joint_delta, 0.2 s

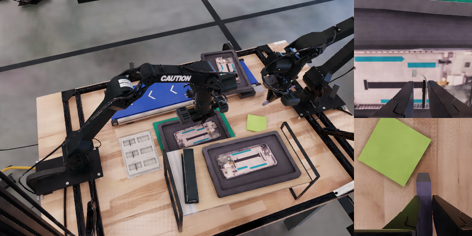R joints -3 57 34 -52 0 -3, 12 -277 95, 1 25 -97, 100 0 1, 9. L joints 2 134 114 -71 0 -90, 10 6 73, 0 0 -100, 2 -100 0, 11. Camera -526 279 894, 57 -19 -80, -32 -95 0

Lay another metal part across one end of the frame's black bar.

R500500500500500500491 L485556588470500485489
